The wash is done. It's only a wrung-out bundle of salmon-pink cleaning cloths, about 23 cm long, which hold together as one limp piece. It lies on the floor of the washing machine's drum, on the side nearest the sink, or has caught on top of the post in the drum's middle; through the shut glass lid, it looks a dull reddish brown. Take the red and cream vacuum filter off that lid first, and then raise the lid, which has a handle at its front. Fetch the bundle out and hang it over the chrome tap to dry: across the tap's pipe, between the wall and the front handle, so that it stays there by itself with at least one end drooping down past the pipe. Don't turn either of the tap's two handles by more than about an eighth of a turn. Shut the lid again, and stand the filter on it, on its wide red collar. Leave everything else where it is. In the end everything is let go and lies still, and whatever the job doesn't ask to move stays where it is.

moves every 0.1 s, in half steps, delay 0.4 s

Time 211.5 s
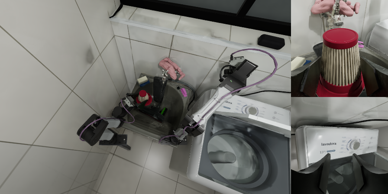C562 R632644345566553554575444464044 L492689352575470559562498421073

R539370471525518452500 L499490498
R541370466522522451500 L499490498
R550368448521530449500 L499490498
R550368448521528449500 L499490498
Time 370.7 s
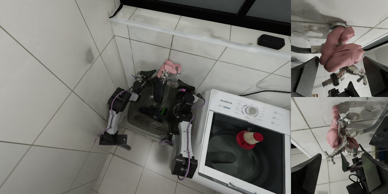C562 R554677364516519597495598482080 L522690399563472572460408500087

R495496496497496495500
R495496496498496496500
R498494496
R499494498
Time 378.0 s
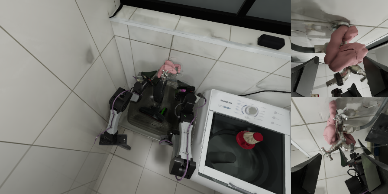C562 R553677362512522597499598478080 L523693398564473572461408500087

L438426466513506491500
L448406464517508489500
L459408463515508490500
L459418463512508492500
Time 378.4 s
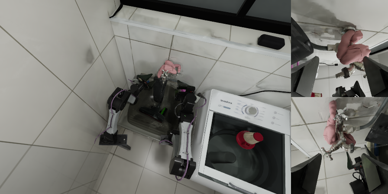C562 R553677362512522597499598478080 L513701397562480576464407505087

L462422470512506492500
L472434476511506495500
L470434472511506495500
L465428466508506494500
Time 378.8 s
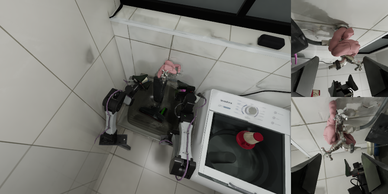C562 R553677362512522597499598478080 L504696393562478575463407504087

L469432471508506494500
L478440480508506494500
L492456488506506495500
L495468489503504496500
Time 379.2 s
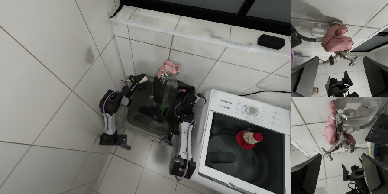C562 R553677362512522597499598478080 L500692390563477574463407502087

L494468492503504496500
L494468492503504496500
L495470494
L496480497
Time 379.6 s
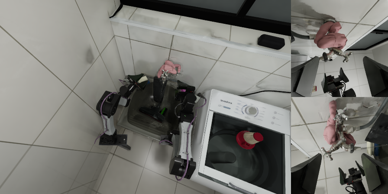C562 R553677362512522597499598478080 L498688388563474573462408501087

L498494501
L500504504
L500506504
L502504504
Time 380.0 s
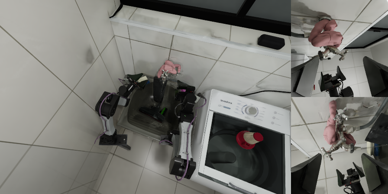C562 R553677362512522597499598478080 L497684387563472572460408499087

L501500502
hold
hold
hold
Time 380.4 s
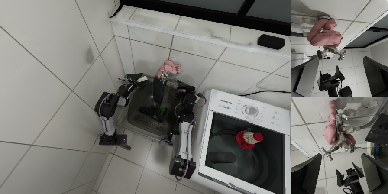C562 R553677362512522597499598478080 L497684387564473572460408501087

hold
hold
hold
hold
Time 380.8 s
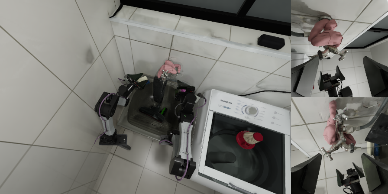C562 R553677362512522597499598478080 L497684387564473572460408501087

hold
hold
hold
hold
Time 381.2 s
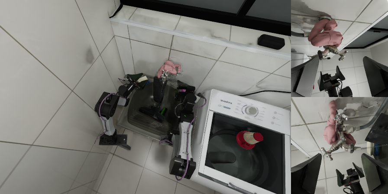C562 R553677362512522597499598478080 L497684387564473572460408501087

hold
hold
hold
hold
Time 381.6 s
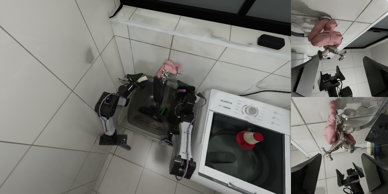C562 R553677362512522597499598478080 L497684387564473572460408501087

done
